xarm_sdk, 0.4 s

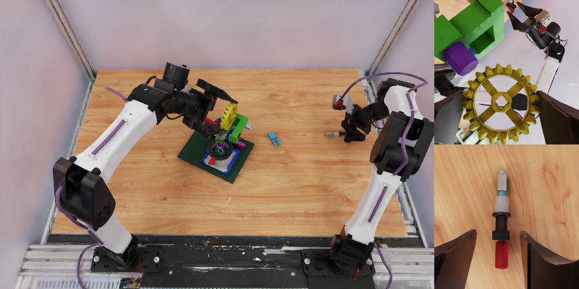R 425 -408 50, 16 49 -86, 95 -30 1, 52. L 330 14 279, 30 -71 -63, 64 -34 69, 80. Camera -172 22 954, 52 2 -86, 1 -100 -2
right.set_servo_cartesian([424.6, -408.2, 50.2, 179.5, -31.0, 72.7])
right.set_gripper_position(500)
left.set_servo_cartesian([330.1, 14.4, 279.1, 132.5, 20.4, 40.9])
left.set_gripper_position(777)

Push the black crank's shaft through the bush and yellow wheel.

right.set_servo_cartesian([427.3, -404.6, 41.6, 179.3, -31.3, 73.3])
left.set_gripper_position(641)
